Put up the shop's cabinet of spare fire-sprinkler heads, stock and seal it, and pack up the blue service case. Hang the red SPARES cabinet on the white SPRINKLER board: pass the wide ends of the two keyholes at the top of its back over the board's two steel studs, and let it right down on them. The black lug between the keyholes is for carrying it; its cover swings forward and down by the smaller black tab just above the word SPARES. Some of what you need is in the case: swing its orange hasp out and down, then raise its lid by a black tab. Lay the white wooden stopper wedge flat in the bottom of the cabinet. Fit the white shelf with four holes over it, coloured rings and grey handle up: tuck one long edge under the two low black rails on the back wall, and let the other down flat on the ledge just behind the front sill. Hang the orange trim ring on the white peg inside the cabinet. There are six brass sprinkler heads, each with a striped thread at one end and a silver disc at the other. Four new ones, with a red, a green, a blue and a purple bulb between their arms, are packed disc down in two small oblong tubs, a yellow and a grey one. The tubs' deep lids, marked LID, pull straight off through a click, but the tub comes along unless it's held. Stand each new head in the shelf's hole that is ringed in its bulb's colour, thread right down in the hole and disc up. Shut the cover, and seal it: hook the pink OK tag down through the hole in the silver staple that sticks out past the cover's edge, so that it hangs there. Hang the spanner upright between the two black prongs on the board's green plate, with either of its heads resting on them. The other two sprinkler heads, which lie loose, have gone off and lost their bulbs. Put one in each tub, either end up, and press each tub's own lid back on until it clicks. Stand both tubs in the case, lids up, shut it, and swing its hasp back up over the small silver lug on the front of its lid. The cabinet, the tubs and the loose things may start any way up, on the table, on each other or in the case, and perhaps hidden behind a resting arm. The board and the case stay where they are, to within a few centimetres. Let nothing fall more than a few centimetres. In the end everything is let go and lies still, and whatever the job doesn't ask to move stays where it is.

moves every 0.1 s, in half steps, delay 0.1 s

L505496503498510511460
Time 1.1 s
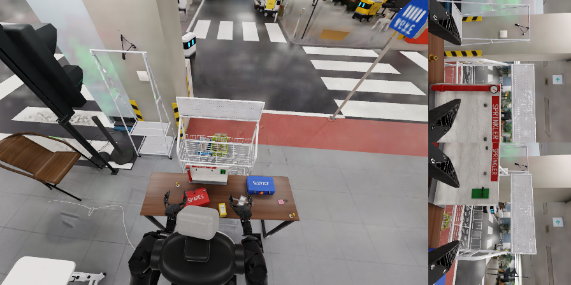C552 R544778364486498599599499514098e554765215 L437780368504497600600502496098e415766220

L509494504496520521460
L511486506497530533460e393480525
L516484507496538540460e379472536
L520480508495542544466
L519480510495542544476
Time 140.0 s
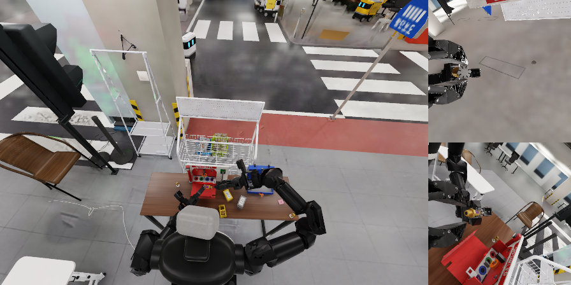C552 R504742353414550507541561567032e610708290 L488749354556426538466438429029e407777258

L497526380503492536490
L499536425504488548490
L504544473504488556490
L505546515508486560490
L509548533508486560490
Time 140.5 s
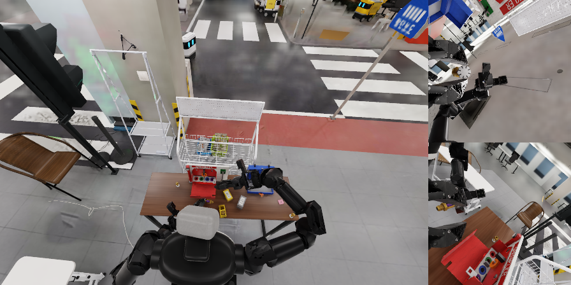C552 R504742353414550507541561567032e610708290 L489759337578453542500434425029e391767242

L509548543508486560490
L511546545508486560490
L511544545508488560490e478492531
L511544545508488558490
L511542553510486559490
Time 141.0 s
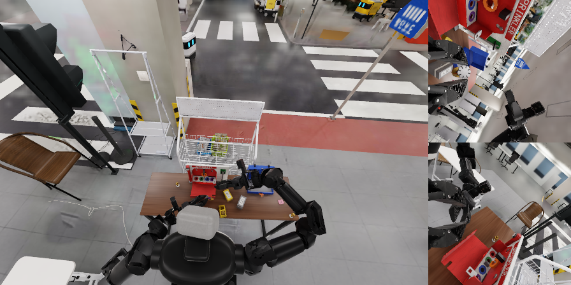C552 R504742354414550507541561567032e610708290 L491774348586497551543451424029e382763249

L514542556510488559490
L517534582509490553490
L519530608509490551490
L519516629508492539490
L518504635506494527490
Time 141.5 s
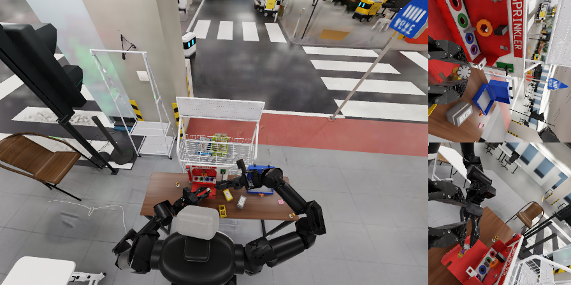C552 R504742354414550507541561567032e610708290 L494786369572534561568484428029e386767270

L512504616504494518490
L509502590503496514490
L506506546500500508490
L503500516
L504502499
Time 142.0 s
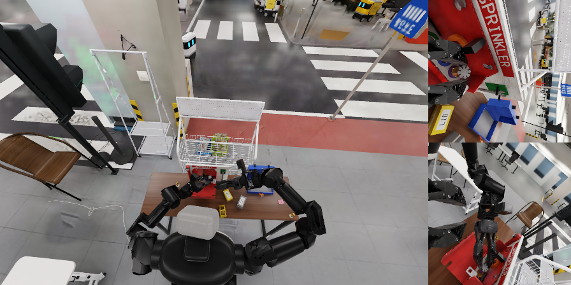C552 R504742354414550507541561567032e610708290 L495787391565541564572496430029e397769290

L504502497
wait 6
L502506502504498499490
L503512504508498498490
L504514499
L500510498
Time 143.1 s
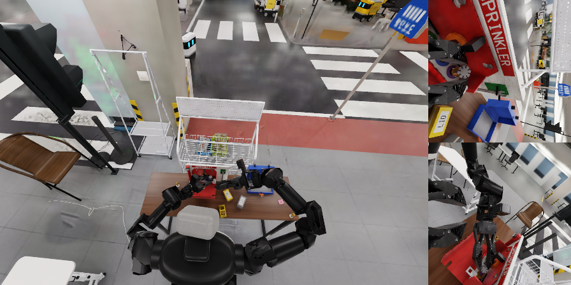C552 R504742354414550507541561567032e610708290 L497788391565539566572497431029e397769289

L498506502
L499508504
L500512502
L503510504
L503514504
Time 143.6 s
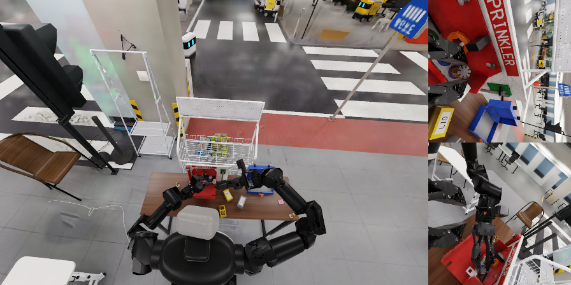C552 R504742354414550507541561567032e610708290 L497790391565539566572497431028e397769289

L503516504
L503512504
L502508502
L500506500
L500504500
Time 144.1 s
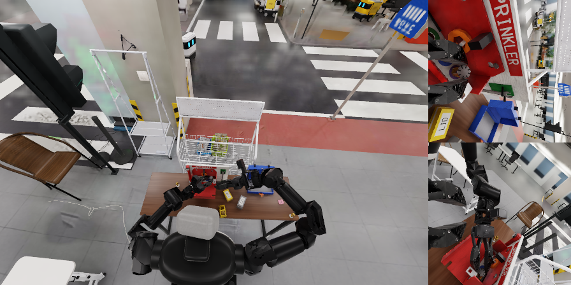C552 R504742354414550507541561567032e610708290 L498792392565539566572497431028e398770289

L500504500
L498504500
L500504500
L500504500
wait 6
L498504498500500500514
L498504498500500500505
hold
hold
hold
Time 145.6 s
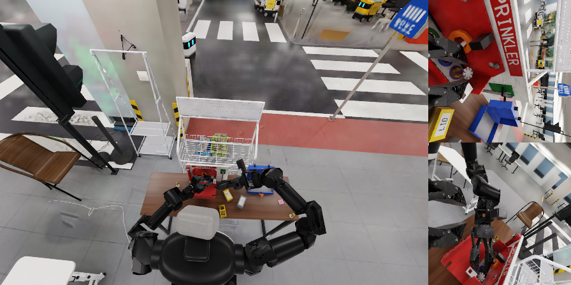C552 R504742354414550507541561567032e610708290 L498792392565538566572497431032e398770288

hold
L482490481
L466476462
L480478435502514500500
L506484411505526497500
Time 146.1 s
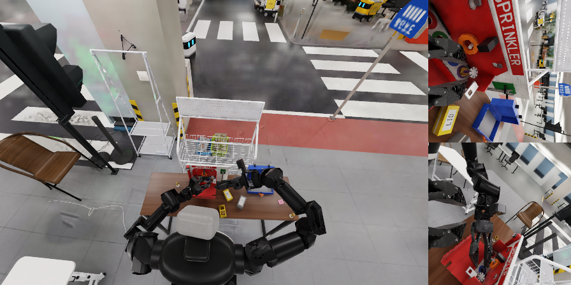C552 R504742354414550507541561567032e610708290 L494791386566539564570497429032e393769285

L526492392505534493500
L540498379505540493500
L542500377507544492500
L542502377507544492500
L535536393505536495500
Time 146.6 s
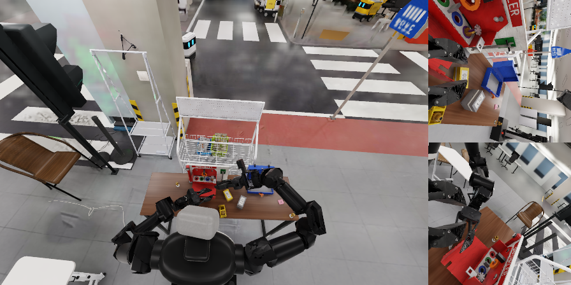C552 R504742354414550507541561567032e610708290 L502789358586532540543498410032e382763277

L531566406503532495500
L524596419501526496500
L521600432501522496500
L517586445500518498500
L512566461500514498500
